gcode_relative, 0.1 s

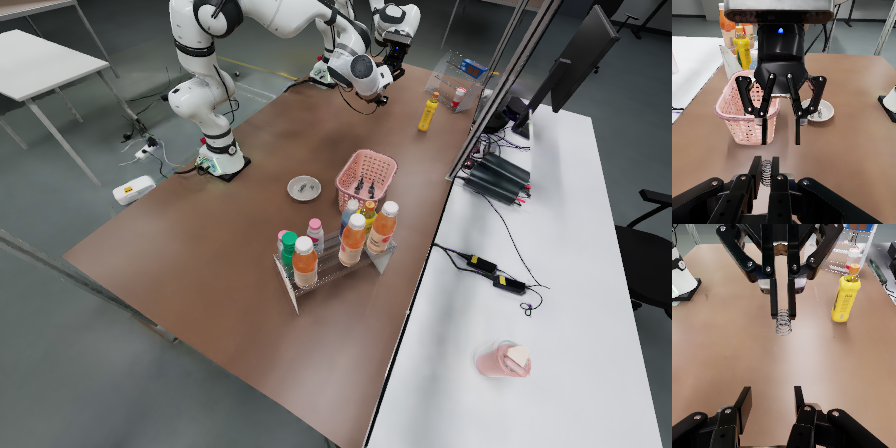R 524 -90 297, -6 73 -68, 100 6 -1, 44. L 532 -8 345, 6 -83 -56, -100 -8 1, 13. Camera 844 -1156 876, -22 55 -81, 88 46 7

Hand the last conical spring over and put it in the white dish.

T1 G91 G1 X0.1 Y8.4 Z1.5 A-0.1 B0.2 C-0.2 S44.1
T2 G91 G1 X0.0 Y0.0 Z0.0 A0.0 B0.0 C0.0 S0.2
